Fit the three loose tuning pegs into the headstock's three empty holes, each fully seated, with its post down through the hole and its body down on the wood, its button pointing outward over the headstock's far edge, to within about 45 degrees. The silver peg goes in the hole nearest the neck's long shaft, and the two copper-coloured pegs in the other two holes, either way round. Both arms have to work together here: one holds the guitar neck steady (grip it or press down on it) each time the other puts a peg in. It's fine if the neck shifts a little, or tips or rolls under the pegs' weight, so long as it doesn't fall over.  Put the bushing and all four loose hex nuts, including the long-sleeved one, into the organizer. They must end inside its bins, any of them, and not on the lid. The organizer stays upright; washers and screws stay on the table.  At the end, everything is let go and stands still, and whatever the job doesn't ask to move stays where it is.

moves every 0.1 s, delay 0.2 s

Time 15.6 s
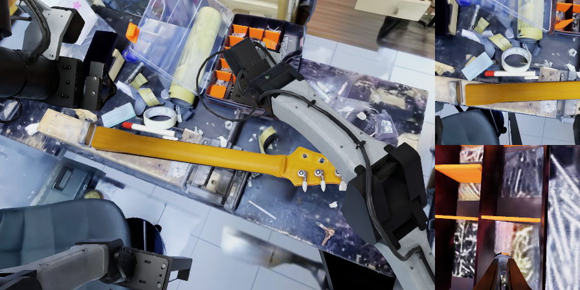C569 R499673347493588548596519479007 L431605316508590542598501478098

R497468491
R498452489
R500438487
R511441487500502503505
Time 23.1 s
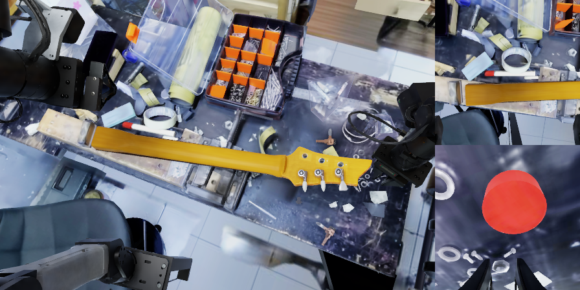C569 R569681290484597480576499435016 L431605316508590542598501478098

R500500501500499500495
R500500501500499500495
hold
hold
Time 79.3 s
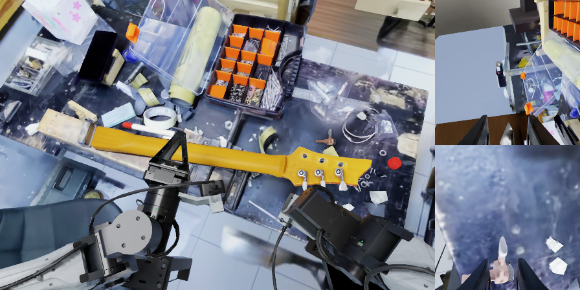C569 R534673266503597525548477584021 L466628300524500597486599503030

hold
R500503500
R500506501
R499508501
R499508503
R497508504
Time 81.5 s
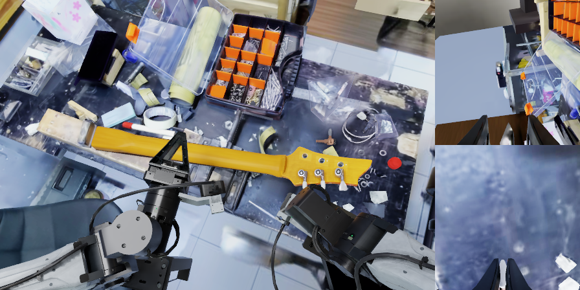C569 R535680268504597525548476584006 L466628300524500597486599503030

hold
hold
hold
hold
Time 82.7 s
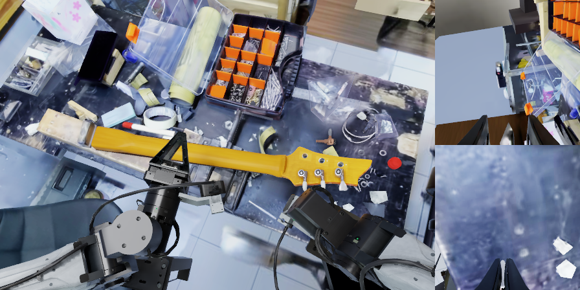C569 R535675266505597523550477583005 L466628300524500597486599503030

R502474501496527505495
R503474503496528505495
R503474505496529505495
R502473506496529505495
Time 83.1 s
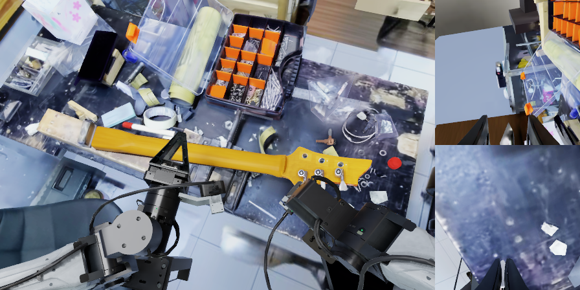C569 R534668266506598519568482571005 L466628300524500597486599503030

R502475506496529505495
R503477505495528505495
R503479505494528504495
R503479505494528504495
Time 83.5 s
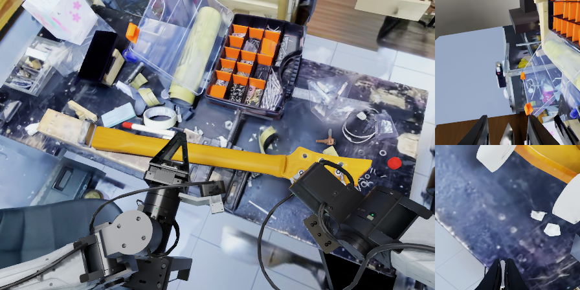C569 R534661268505599514585488551005 L466628300524500597486599503030

R502479506495528504495
R503479506495528504495
R504480508494528504495
R504480509494528504495
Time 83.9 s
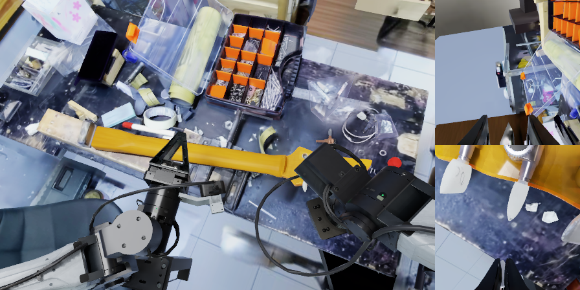C569 R534655270503600509596495528005 L466628300524500597486599503030

R504481509494528504495
R503481509495528504495
R504482510495528504495
R504483511495528504495
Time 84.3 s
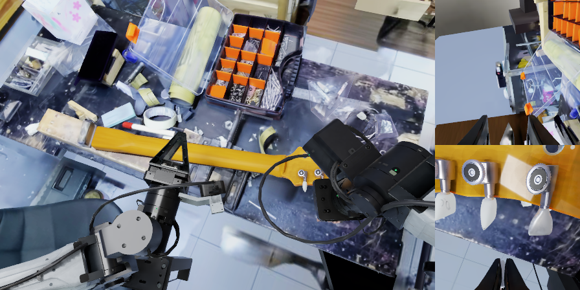C569 R535651272500600505600500505005 L466628300524500597486599503030

R504483512494528504495
R504484513494528504495
R503485513494528504495
R504486513494528504495
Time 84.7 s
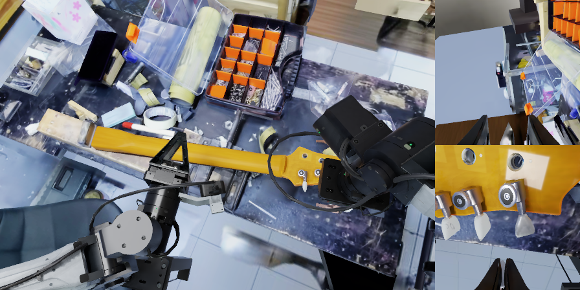C569 R535646276496600500597504476005 L466628300524500597486599503030

R504486514494528504495
R504487515495528504495
R504488515495527504495
R504489515495527504495
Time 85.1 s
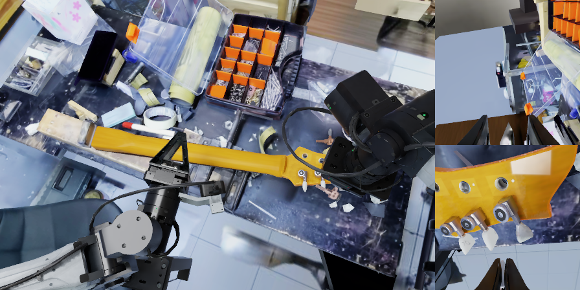C569 R536643281491600497587507451005 L466628300524500597486599503030

R504490514495525504495 L514501498500500500506
R504492513495523503495 L529503496499500500505
R504492512495521503495 L541501495
R502494508496515502495 L527488498502497493500
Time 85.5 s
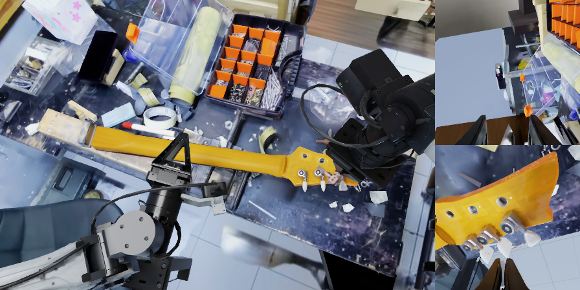C569 R537641286486599497572508431005 L469631299526502597483598502034

R502494508497514502495 L525477500503495487500
R503494509497515502495 L527475499504495485500
R504493512497517503495 L539481497503496488500
R504494510497514502495 L528485499502496490500
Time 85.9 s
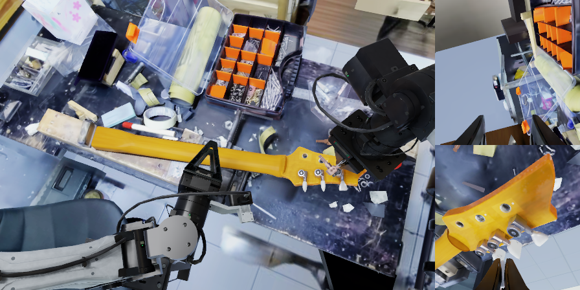C569 R537640289483598496561507421005 L480635297527505596477597501035

R503494509497514502495 L526485499502496490500
R502494510497515502495 L528482499501495489500
R503493512497517503495 L540488496501497491500
R503494510497514502495 L528490498501497493500
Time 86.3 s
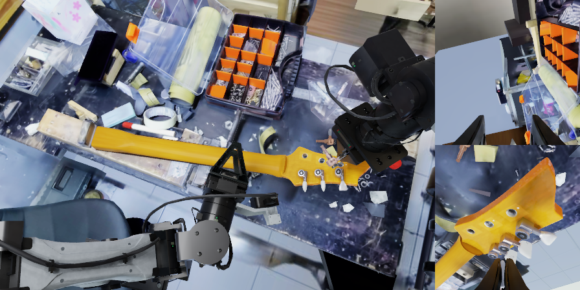C569 R537639292480598496549507413005 L491634296527504596479598502035

R504495510497514502495 L527491498501497493500
R503494510496515502495 L530491498501496494500
R504494512496517502495 L541492496500497494500
R503495509497514502495 L529493497500497495500
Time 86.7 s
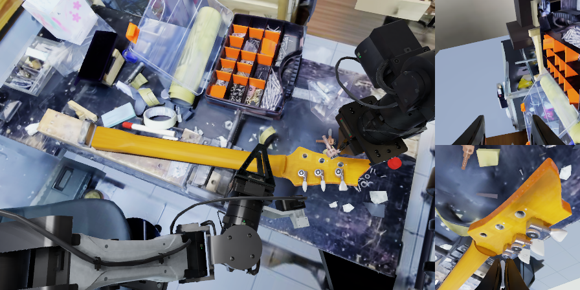C569 R538638295477597497538506408005 L502634295526503596480598503035

R503495508497514502495 L527494498500497495500
R503494509497515502495 L529497498500497497500
R504493513497517503495 L540499496500497498500
R504494511497514502495 L529499497
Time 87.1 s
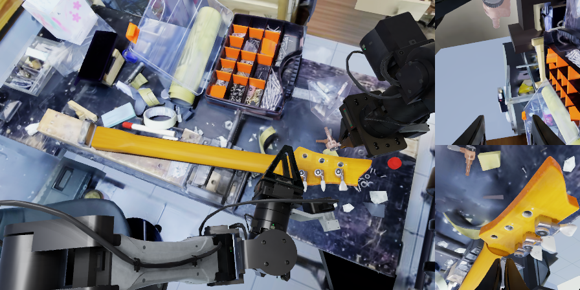C569 R538638297475597498527504404005 L512633294526502596484599503035

R503495510497514502495 L527499497
R503495509496514502495 L524499498
R503494509496514502495 L529499498
R504494509497513502495 L526500498
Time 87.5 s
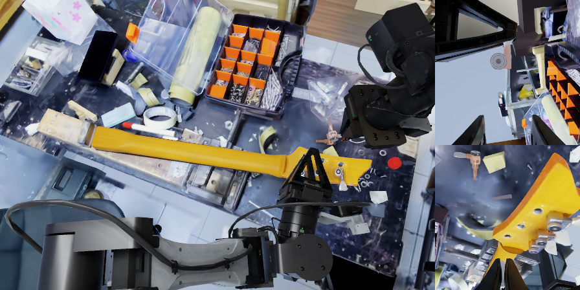C569 R538637301472596500512503401005 L524634292526501597485599503035

R503495506497510501495 L517500499
R502496503498507501495 L510500505
R502497502498505501495 L505500509
R502498501498504500495 L504499512
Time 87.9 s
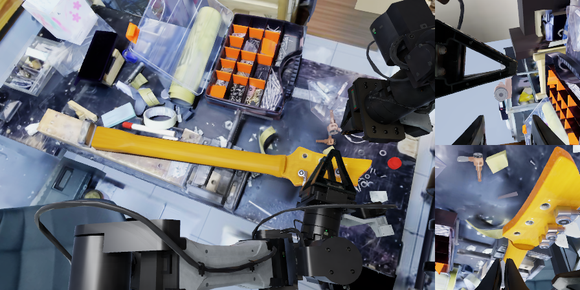C569 R538636303471596501503502400005 L532634291526501597485599503035

R503498501499503500495 L504499513
R503498501 L505499514
R503498501 L505499514
R502498501 L507499513
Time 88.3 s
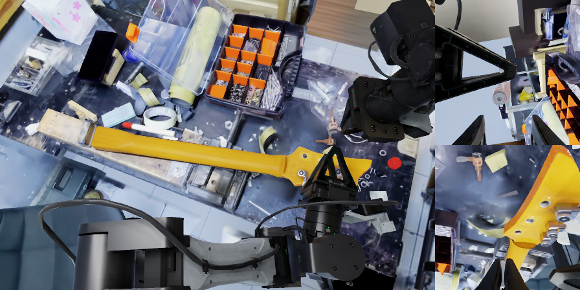C569 R538636304470596501500501400005 L532634293525501597485599503035

L506498510
L506498507
L505498505
L505498504
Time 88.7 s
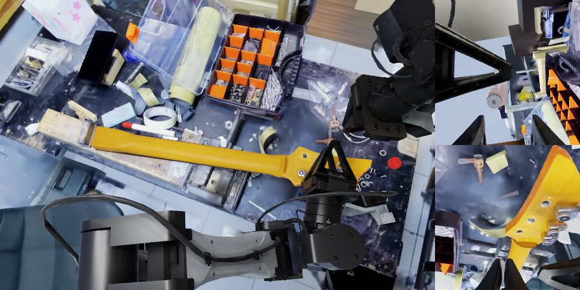C569 R539635304470596501498500400005 L533634296524501597485599502035

L505498504
L504498504
L503498504
L502499503
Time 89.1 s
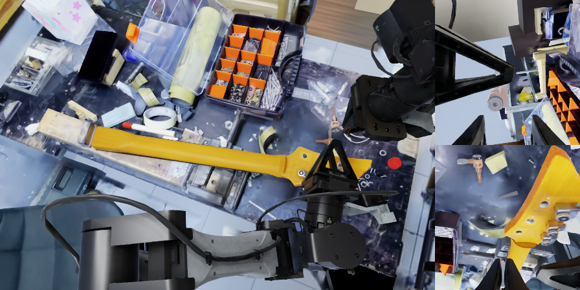C569 R539635304470596501498500400005 L533634296524501597486599502035

hold
hold
hold
hold
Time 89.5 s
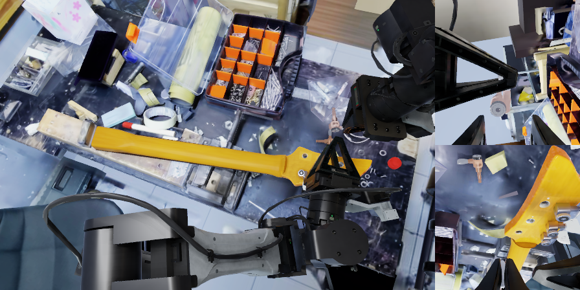C569 R539635304470596501498500400005 L534634297524501597486599502035

hold
L501498500
L502495500
L502493501
L501494502
L500496503
L499497506
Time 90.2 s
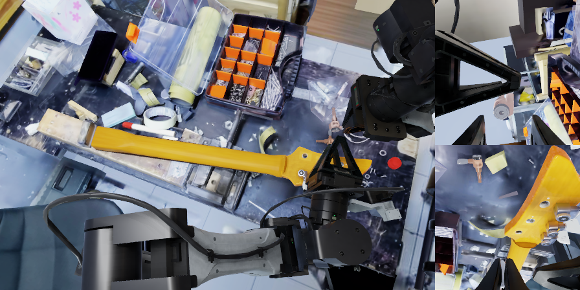C569 R539635304470596501498500400005 L535633297524501597485599503035

L500496507
L500496508
L500497508
L500498505
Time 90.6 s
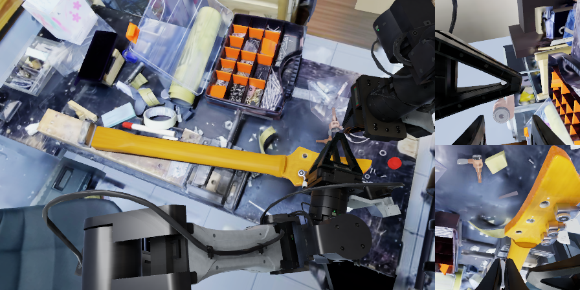C569 R539635304470596501498500400005 L535633299524501597484599502035

L501498506
L501498507
L501498508
L501499509
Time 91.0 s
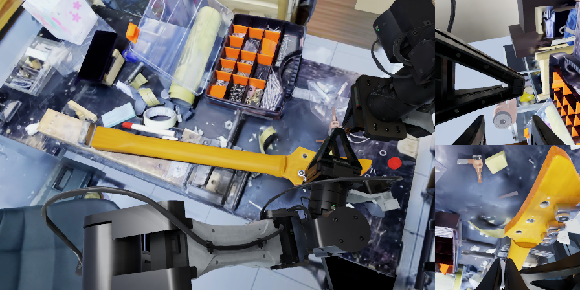C569 R539635304470596501498500400005 L535633301524501597484599502035

L501500508
L501500504
L501499502
hold
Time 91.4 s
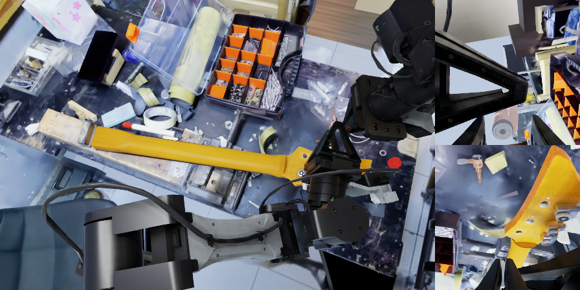C569 R539635304470596501498500400005 L535633304523502597484599502035

hold
hold
L501499500501500498475
L501498500501500498475
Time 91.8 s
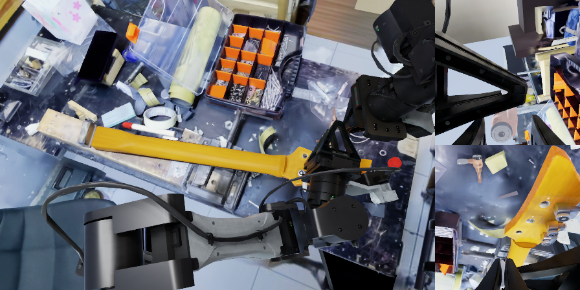C569 R539635304470596501498500400005 L535633304524502597484599502035

L500498500500500498488
L500499499500500499493
L500499499500500499493
L500499499500500499493
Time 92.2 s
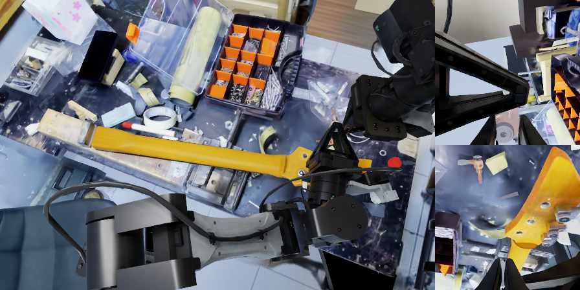C569 R539635304471596501498500400005 L535633304524501597485599503018

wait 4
R499500500500500500519
R499500500500500500519
R499500500500500500515
hold
hold
hold
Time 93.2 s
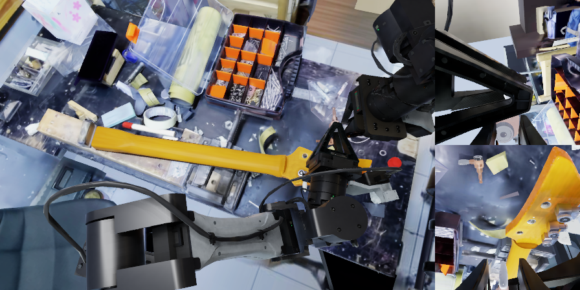C569 R539635304471596501498500400023 L535633304524501597485599503018

R514498500
R529497501
R536496500
R532501498506495501527
R521506494512489502527
R512510492518485504513
R508507497524484505500
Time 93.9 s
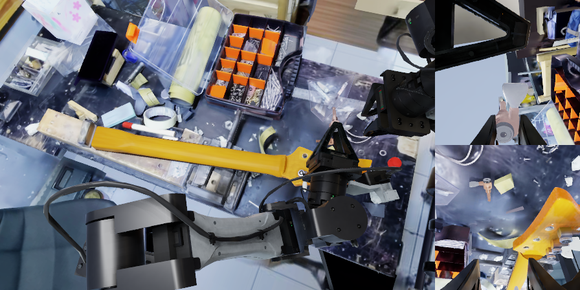C569 R549637305470595502496501400043 L535632304524501597486599503018

R506504503528484506500
R505505506530484506500
R504504508531483506500
R504503508531483505500
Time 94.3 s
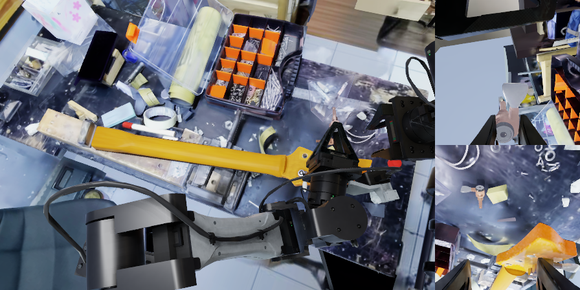C569 R553642300466593509507512401049 L535632304524501597486599503018

R504500508531483505500
R504499506532483505500
R503497505532483506500 L500501498494497496490
R503496503532483505500 L501502496488495491490
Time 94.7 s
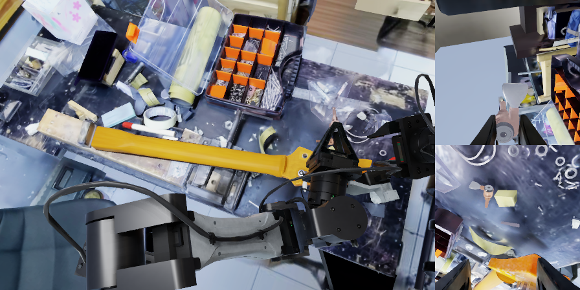C569 R555648298456586526519536409049 L535632304524501597486599503018

R502494503532483505500 L500501496484492488490
R501493501533482505500 L497500494482490486490
R501491499533482505500 L492500493481489486490
R501490498533482505500 L488501493480488486490
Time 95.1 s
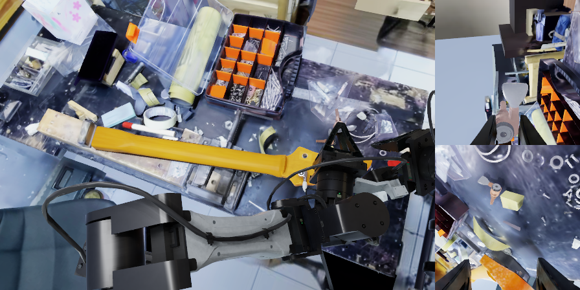C569 R558652295447576538526557422049 L538634304521509597495599491018

R500488496534482504500 L484503495480487487490
R500487494534482504500 L484506495479488488490
R499485492534481504500 L484512495479489490490
R499484491534481504500 L485518494478489491490
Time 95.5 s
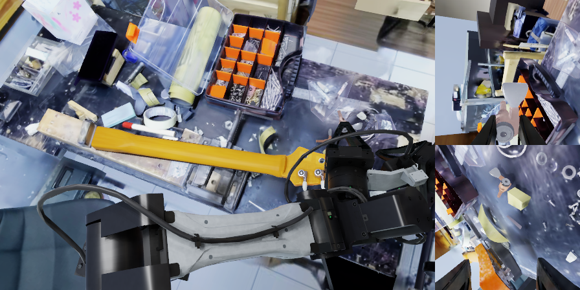C569 R559654293438564545529572437049 L539631303515523596513596475018

R499484489534481504500 L487522493478489492490
R498486485533481504500 L487521494478489492490
R497487485533482504500 L487517495478489492490
R496489484532482505500 L487515495478489491490
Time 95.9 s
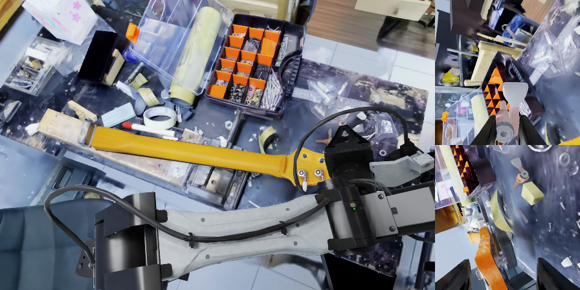C569 R561653290427547551531588464049 L539631301512542590534584457018

R490491489525485504500 L489513495478489491490
R485492494519489502500 L490513494478490491490
R479495500513493501500 L491514493478490491490
R476498506510495501500 L491514493479490491490
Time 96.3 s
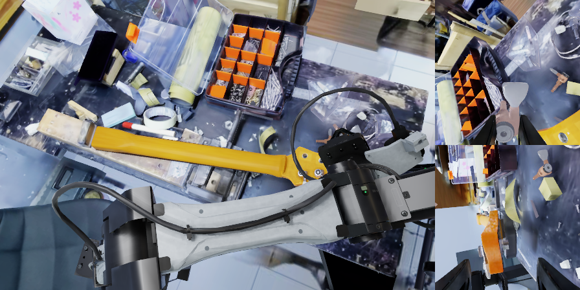C569 R562652287419532549530595488049 L539632300511558581550567445018

R476497511508497501500 L492513492479490491490
R480497515507499500500 L493512492479490490490
R482499516506501499500 L494510492478490490490
R483501516505502499500 L494509492478491489490
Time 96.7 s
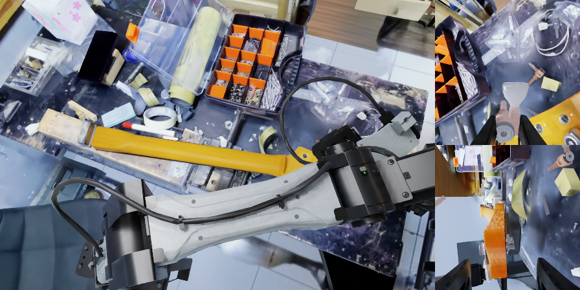C569 R554653287416528546529596495049 L538633298513572568564546439018

R489500512505502499500 L494506494484493493490
R496498509505503499500 L494505493485494493490
R500496505505503499500 L494502492484493491490
R500497502504501499500 L494500492482492489490
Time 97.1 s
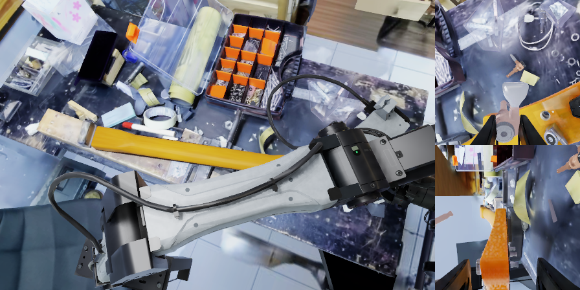C569 R549654290415527545528596495049 L538635298517581556574528438018

R499498500504501499500 L493498493480491487490
R499499500503500499500 L493495492480491486490
R498499499503500499500 L494493490480491485490
R499498500 L496493489480491484490
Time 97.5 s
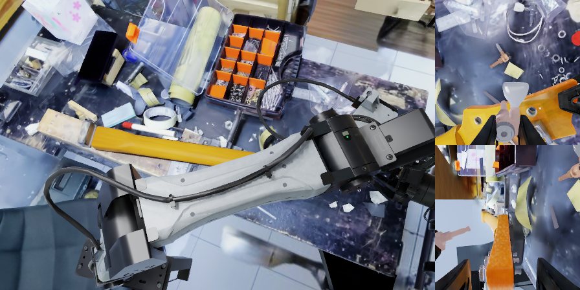C569 R550653292416527548528596496049 L539638297521587544581510442018

L497493489480491484490
L499496490483493486490
L501498492486495488490
L501497493491497492490
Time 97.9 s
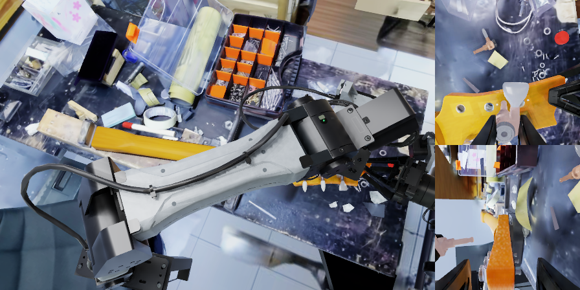C569 R549653292416526548529596498049 L538638295531591527587484453018

L501497493495499495490
L501497494498500496490
L500500495
L499502495
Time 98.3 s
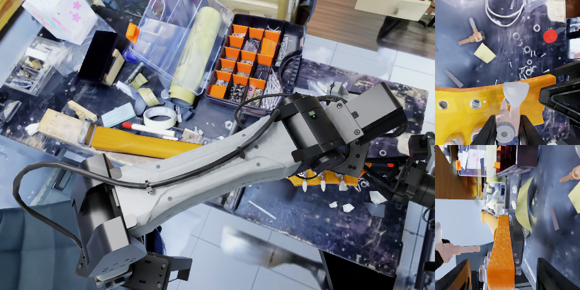C569 R549653292416526548529596498049 L539639294537591520587473459018

L499499496
L498497497
L497496497
L496497496
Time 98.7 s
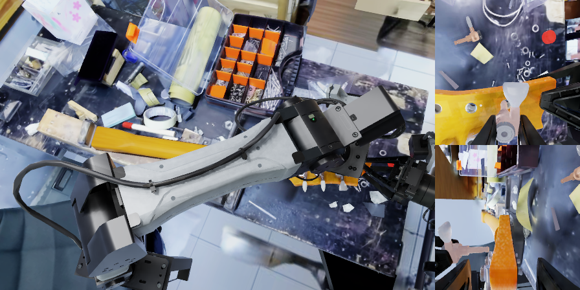C569 R549653292417526549529596499049 L540641294539590520587472460018

L495497496
L495497496
L495496496
L497495497
